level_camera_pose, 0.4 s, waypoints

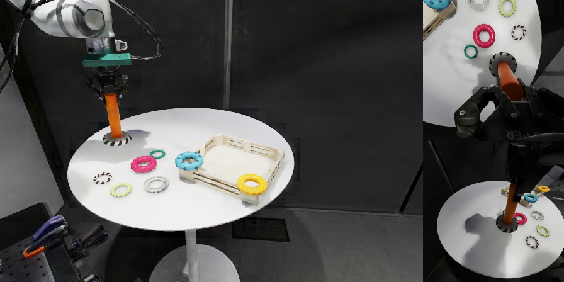R -352 290 805, -3 100 0, -92 -2 -38, 39. Camera 520, 0 48 88, 100 0 0
R412573451497600500408498462039

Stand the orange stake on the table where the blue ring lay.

R412584451500600499407500463000
